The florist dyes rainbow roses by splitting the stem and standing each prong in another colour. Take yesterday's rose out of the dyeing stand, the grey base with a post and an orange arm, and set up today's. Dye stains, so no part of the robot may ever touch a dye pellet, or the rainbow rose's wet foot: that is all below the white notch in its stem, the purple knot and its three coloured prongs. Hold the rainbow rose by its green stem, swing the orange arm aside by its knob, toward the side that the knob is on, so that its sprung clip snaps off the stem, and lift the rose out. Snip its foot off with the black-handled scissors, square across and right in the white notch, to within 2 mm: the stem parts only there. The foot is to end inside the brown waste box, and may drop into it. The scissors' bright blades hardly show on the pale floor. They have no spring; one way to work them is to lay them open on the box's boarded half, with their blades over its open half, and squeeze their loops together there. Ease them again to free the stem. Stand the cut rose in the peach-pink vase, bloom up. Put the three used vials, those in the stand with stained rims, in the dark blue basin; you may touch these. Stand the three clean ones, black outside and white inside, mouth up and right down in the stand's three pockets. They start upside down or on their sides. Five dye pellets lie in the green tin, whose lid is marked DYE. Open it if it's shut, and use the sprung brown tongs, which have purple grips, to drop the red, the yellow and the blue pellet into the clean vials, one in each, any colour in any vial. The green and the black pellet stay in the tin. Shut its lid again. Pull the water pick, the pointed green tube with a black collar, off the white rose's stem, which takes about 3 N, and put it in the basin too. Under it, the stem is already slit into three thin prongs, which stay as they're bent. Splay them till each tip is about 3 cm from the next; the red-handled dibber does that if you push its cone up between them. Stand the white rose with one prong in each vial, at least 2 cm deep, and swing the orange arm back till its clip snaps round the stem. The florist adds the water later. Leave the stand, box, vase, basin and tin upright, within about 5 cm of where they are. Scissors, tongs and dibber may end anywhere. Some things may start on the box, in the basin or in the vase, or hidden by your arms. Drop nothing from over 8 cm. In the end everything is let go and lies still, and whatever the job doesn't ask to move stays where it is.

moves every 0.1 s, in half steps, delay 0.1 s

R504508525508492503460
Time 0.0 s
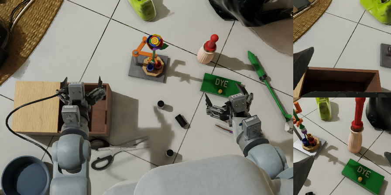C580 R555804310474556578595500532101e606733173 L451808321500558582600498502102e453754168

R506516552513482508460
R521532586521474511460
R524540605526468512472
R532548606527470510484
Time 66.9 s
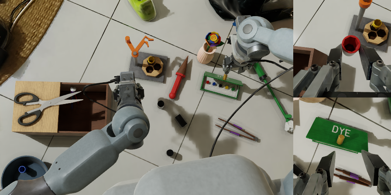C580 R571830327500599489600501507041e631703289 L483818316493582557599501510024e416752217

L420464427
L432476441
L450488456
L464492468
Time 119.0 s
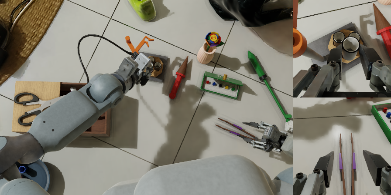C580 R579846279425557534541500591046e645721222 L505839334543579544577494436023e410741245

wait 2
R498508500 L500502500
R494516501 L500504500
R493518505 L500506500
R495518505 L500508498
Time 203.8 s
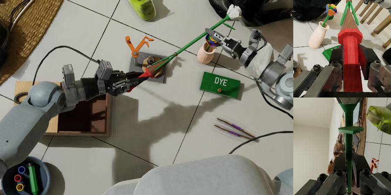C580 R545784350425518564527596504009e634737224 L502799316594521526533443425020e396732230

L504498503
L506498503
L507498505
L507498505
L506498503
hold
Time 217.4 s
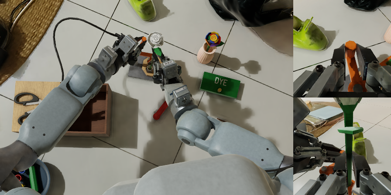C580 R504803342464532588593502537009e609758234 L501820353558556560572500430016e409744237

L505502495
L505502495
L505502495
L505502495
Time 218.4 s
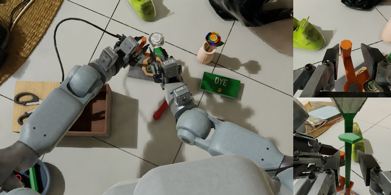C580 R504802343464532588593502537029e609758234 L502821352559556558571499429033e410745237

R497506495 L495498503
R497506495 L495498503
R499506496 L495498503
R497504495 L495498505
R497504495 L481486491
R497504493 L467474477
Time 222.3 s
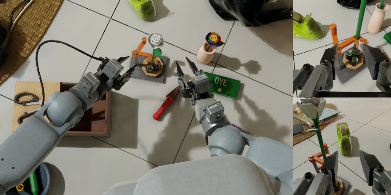C580 R525794329464532588593503537033e631742228 L491806330559556559571500430035e394731219

hold
hold
hold
hold
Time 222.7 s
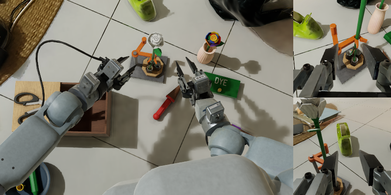C580 R525794329464532588593503537033e631742228 L491806330559556559571500430035e394731219

done
